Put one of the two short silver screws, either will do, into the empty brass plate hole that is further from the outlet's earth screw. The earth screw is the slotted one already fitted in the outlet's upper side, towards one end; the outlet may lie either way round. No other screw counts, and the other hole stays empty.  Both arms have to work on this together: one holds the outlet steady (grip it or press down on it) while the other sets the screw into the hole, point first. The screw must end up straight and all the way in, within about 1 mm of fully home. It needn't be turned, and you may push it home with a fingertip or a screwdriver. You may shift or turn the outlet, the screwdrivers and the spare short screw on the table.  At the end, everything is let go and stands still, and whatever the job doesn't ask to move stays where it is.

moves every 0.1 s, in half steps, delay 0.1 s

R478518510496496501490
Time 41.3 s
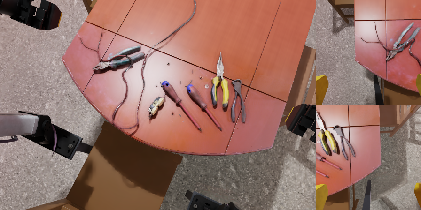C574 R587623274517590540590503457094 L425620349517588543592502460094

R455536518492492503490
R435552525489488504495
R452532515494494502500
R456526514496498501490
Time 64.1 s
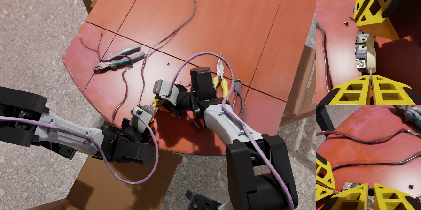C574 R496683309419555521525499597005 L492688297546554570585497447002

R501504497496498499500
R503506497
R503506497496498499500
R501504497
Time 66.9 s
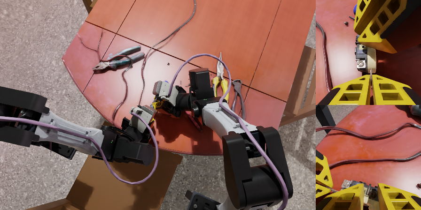C574 R496687309418554518523503597014 L492688297546554570585497447002

R507516495494502494500
R505514496494502496500
R505498496494502496500
R504484499494502496500
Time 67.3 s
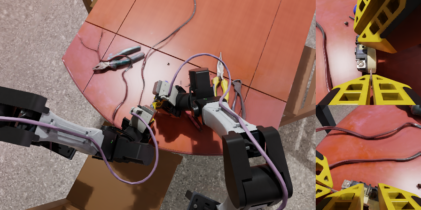C574 R496687309418555517523504597014 L492688297546554570585497447002

R504474499496502495500
R504466499
R503460501
R503452501
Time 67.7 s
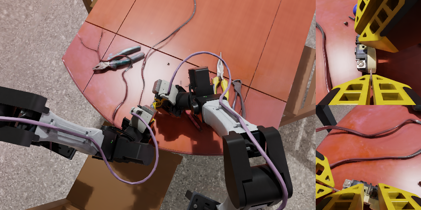C574 R496687308419557515524508597014 L492688297546554570585497447002

R510438503507500502500 L498500501500500500523
R516424503510500503500 L498500501500500500523
R531418504514498504509 L498500501500500500514
R541414509521498505509
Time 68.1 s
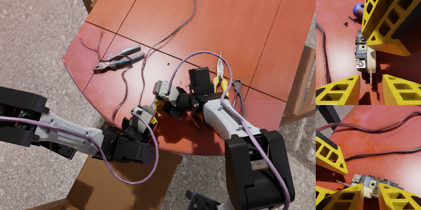C574 R498686306421560512524513596016 L492688297546554570585497447023

R553418511524498506512 L490478491
R553424505522496509507 L485458482
R531432504520494510500 L478444474
R508434506521492512500 L482436468
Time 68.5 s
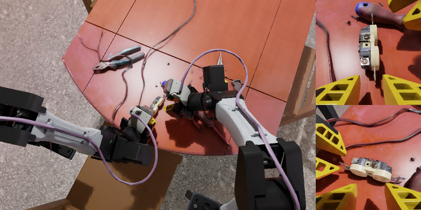C574 R507682306423562514527512596029 L490686296545556570584499446023

R494436508521492512500 L484440474502496495500
R492436513522494513500 L485458488506494498500
R491436516522494513500 L485462493506492498506
R489436517522496513500 L487462494505494496506
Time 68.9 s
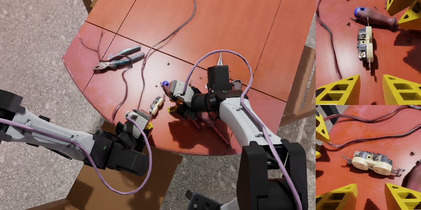C574 R508682305423562513526512596030 L489681292546556569584499445025

R491442516519496512500 L490458491504494494500
R493460511513498508500 L492456490504496492500
R496484508508498504500 L495456491504496492500
L495458491504496492500
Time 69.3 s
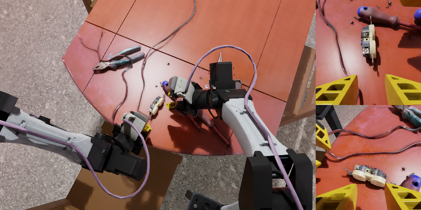C574 R507674306419557516523505597030 L487679290544557569584500446029

R503506501 L495458491504496492500
R503506501 L496462495504496492500
R502506499 L497466499504496492500
R502506499 L501468502506496492500
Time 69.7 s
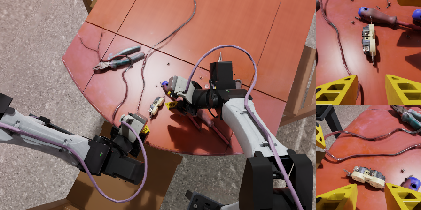C574 R507673307419556517523504597030 L486678289544557569584500446029

R502506499 L504468501505496490500
R502506499 L506468500503498490500
R502506499 L506468500503498490500
R502506499 L506472500504498492500
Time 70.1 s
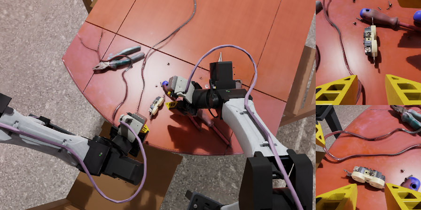C574 R507673307419556517523503597030 L485676289544556570585500447029

R502506499 L502482499502498495500
R502506499 L498494501
R502506499
R502506499
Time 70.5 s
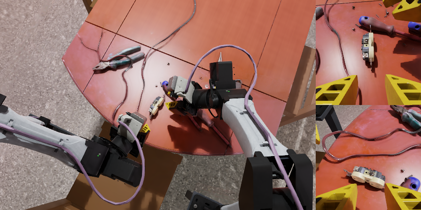C574 R507673307419556517523503597030 L486673289545554571585498448029

R502506499
R502506499
R502506499
R502506499
R502504499
R500504500
R500504500
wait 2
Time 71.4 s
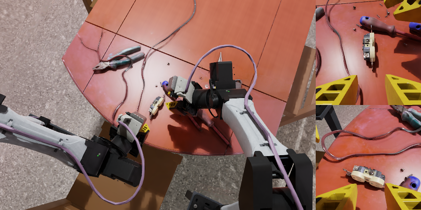C574 R507674307419557517523504597030 L486673289545554571585498448029

hold
hold
hold
hold
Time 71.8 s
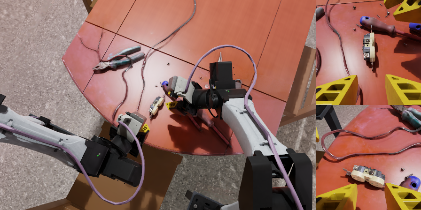C574 R507674307419557517523504597030 L486673289545554571585498448029

hold
hold
hold
hold
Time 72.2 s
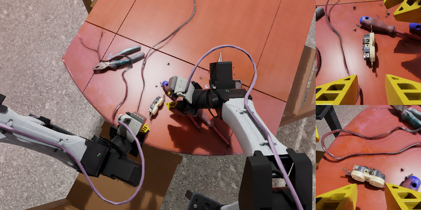C574 R507674307419557517523504597030 L486673289545554571585498448029

hold
hold
hold
hold
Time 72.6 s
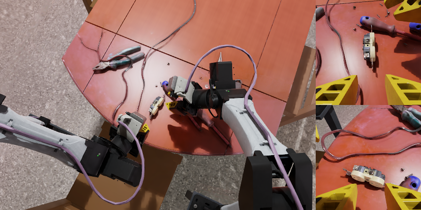C574 R507674307419557517523504597030 L486673289545554571585498448029

done
